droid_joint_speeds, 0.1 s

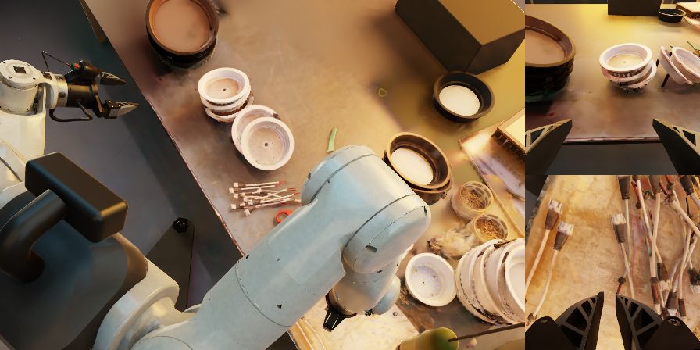R joints 36 -77 -108 -117 66 -13 2, 273 -317 49, -1 5 -100, 100 6 -1, 11. L joints 101 -73 -139 -113 18 37 -83, 359 394 168, 75 -33 -57, -40 -92 1, 80. Camera 30 -289 1019, 37 28 -89, 60 -80 0

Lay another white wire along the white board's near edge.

[-0.06, -0.04, -0.01, 0.22, -0.18, -0.14, 0.11, 0.87, 0.00, 0.00, 0.00, 0.00, 0.00, 0.00, 0.00, 0.00]
